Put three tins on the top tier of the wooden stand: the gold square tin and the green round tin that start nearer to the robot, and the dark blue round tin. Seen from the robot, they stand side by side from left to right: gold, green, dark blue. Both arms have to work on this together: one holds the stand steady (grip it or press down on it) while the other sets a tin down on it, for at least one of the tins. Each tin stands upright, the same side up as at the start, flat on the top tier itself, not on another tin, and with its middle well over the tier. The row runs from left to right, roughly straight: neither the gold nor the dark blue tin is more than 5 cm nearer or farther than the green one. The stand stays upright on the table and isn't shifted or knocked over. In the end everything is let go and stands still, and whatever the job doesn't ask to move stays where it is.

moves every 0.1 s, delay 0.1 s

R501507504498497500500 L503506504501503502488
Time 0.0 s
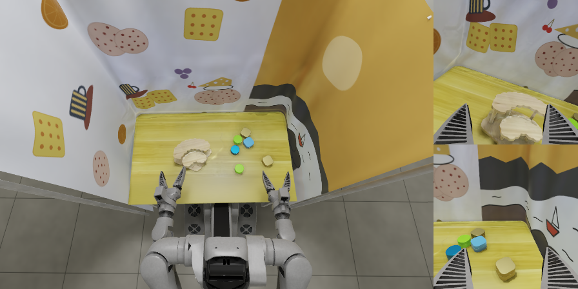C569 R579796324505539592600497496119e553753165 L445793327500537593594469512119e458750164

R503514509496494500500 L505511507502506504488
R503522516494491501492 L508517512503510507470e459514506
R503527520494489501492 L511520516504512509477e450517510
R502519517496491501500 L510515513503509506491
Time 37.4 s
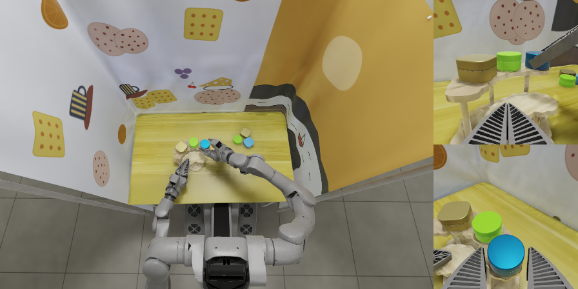C569 R484816370443564552568500574069e593775278 L460830351532525591594500467000e430777193

R510483492
R517472484500500499510 L498491494501500500514
R522465478500500499510 L496479488501500500508
R524463477500499499517e526484500 L494464478500500499523
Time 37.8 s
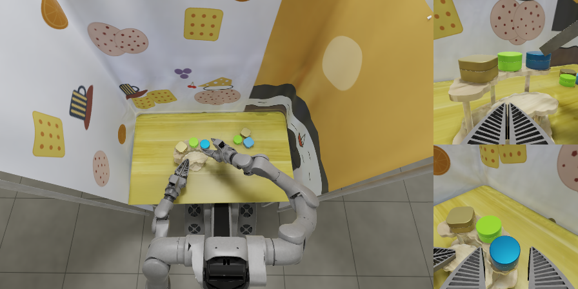C569 R489804365443564552568500573077e598773277 L458827349532525592594501467009e429774189

R524466477500499499513e530479502 L492459469499501499517
R524467486502500499517 L494464469499501500526
R520472488502500499512 L496471472500501500517
R511486492500500499506 L499485484500500499509
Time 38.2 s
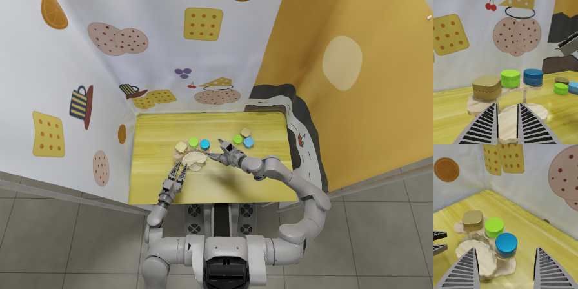C569 R496793357443564552567500574096e605768277 L455813339532525591594501467035e428766180

R505496498e508492502 L502494494
Re506494501 L503496500
R500498500 L502496501
R498499497 L502496501
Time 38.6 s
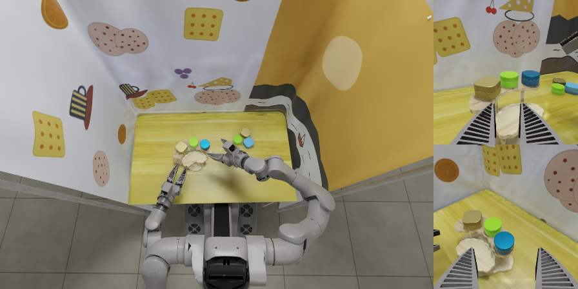C569 R499791357444564552568500573098e608765278 L454812336532526591594500467039e429763176

R498499497 L502497501
L501497501
L501498501
hold
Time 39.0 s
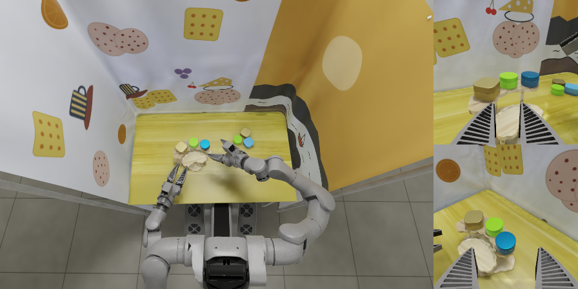C569 R498791356443564552567500574098e608765278 L455811336532525591594500467039e429763176

hold
hold
hold
hold
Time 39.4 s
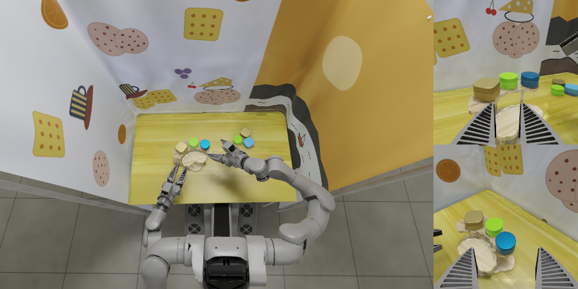C569 R498791356444564552567500574098e608765278 L455811336532525591594500467039e429763176

hold
hold
hold
hold
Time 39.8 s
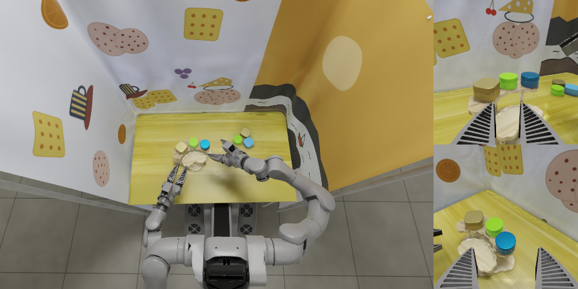C569 R498791356444564552567500574098e608765278 L455811337532525591594500467039e429763176

hold
hold
hold
hold
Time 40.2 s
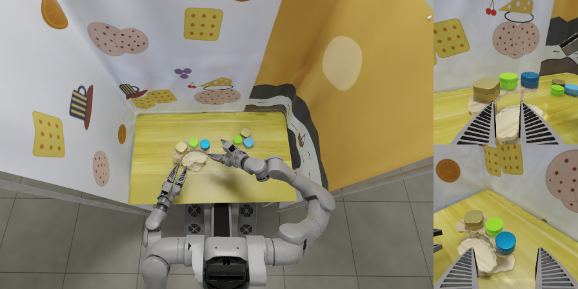C569 R498791356444564552567500574098e608765278 L455811337532525591594500467039e429763176

done
